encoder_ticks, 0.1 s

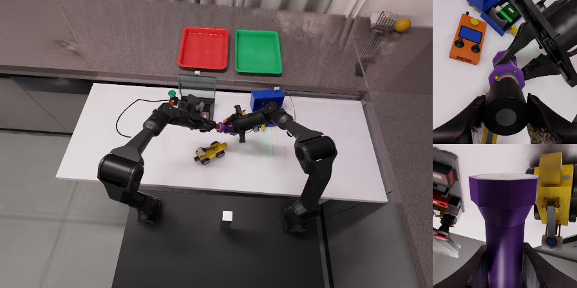R joints 20 110 -71 60 51 59, 338 0 138, 4 75 -66, -96 -16 -24, 30. L joints -16 85 -59 -54 46 49, 311 75 208, 30 -66 -69, -62 -68 39, 35. Camera -179 37 995, 46 0 -89, 5 -100 2
2280,3299,1240,2726,2633,2716,30,1867,3019,1382,1429,2577,2609,35

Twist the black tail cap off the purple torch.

2282,3299,1241,2724,2629,2722,0,1870,3017,1379,1433,2587,2618,0
